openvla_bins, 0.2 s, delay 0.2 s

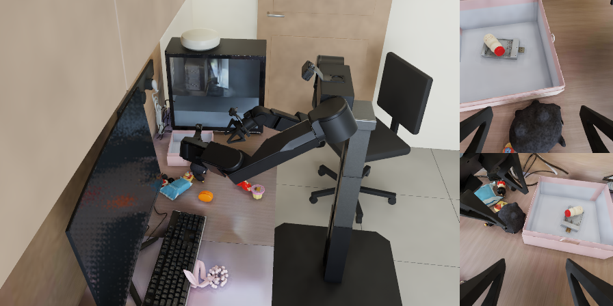R -8 -70 2035, -80 57 19, -19 -55 81, 69. L -129 2 1996, 13 22 97, 98 10 -15, 99. Camera 1217, 0 -83 -56

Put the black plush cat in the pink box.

128 128 128 128 128 128 179 129 131 127 125 129 130 255
